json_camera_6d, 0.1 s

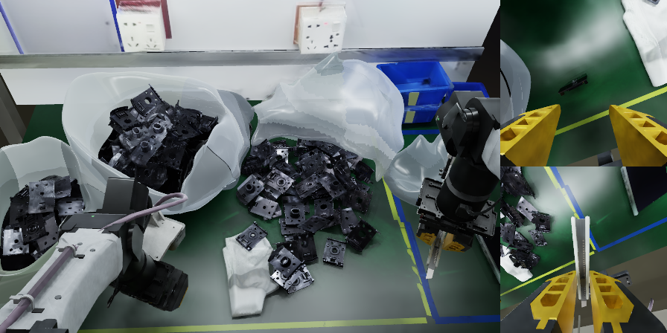R 284 109 718, 1 65 76, 91 32 -28, 15. L -158 195 780, 10 46 88, 92 28 -25, 64. Camera 776, 0 -65 -76
{"right": {"position": [0.284, 0.109, 0.718], "rotation": [0.425, -0.686, 0.590, 0.905, 0.318, -0.282], "gripper": 0.015}, "left": {"position": [-0.158, 0.195, 0.780], "rotation": [0.367, -0.843, 0.393, 0.924, 0.284, -0.255], "gripper": 0.064}}

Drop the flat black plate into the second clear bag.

{"right": {"position": [0.284, 0.109, 0.718], "rotation": [0.426, -0.686, 0.590, 0.905, 0.318, -0.284], "gripper": 0.000}, "left": {"position": [-0.158, 0.194, 0.784], "rotation": [0.322, -0.866, 0.382, 0.942, 0.256, -0.216], "gripper": 0.064}}
